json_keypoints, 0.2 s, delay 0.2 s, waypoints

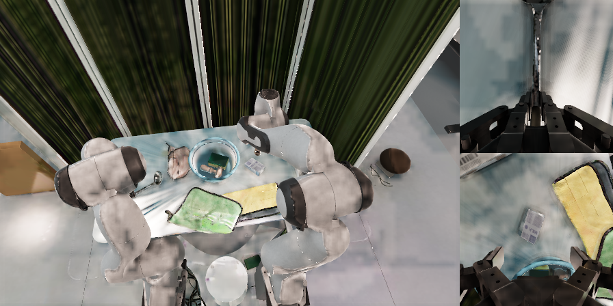R 486 -184 239, 0 0 -100, -94 34 1, 85. L 377 440 28, 0 0 -100, -84 -54 1, 12. Camera -186 -17 1254, 53 -2 -85, -5 -100 0
{"right": {"points": [486.7, -184.2, 358.5, 535.6, -201.6, 238.2, 436.8, -166.2, 238.8]}, "left": {"points": [377.4, 440.6, 148.2, 363.3, 431.5, 28.3, 390.2, 448.7, 28.1]}}

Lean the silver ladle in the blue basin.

{"right": {"points": [486.9, -212.5, 367.6, 535.5, -230.3, 247.3, 436.6, -195.0, 248.0]}, "left": {"points": [381.3, 430.4, 206.1, 372.6, 424.8, 86.1, 389.4, 435.6, 86.0]}}
